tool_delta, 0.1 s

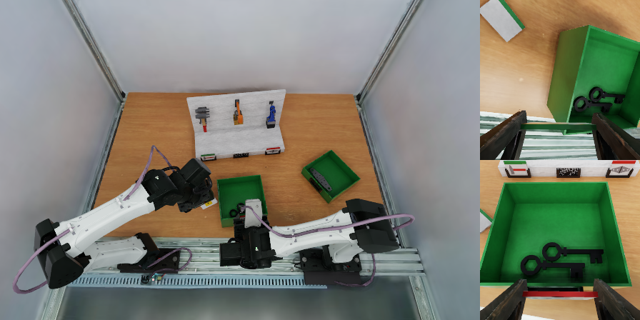R 30 818 268, -12 62 78, 99 2 13, 55. L -110 790 319, 29 92 27, 88 -37 30, 55. Camera 951, 1 86 50, 100 -1 0

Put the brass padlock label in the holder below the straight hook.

R514491493501507503460 L502509502497499501459
